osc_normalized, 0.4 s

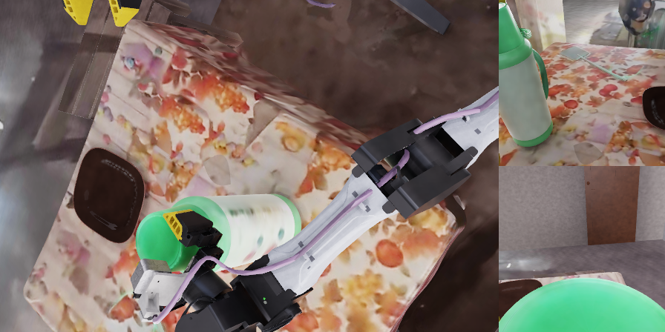R -514 84 165, 5 100 4, 100 -5 -3, 93. L -280 391 148, -92 -37 -12, -38 93 -1, 94. Camera -107 -298 711, -33 46 -83, 43 -71 -56

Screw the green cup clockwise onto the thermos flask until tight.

[-0.050, -0.026, -0.001, -0.007, 0.003, -0.002, -0.85, 0.000, 0.000, 0.000, 0.000, 0.000, 0.000, -1.00]
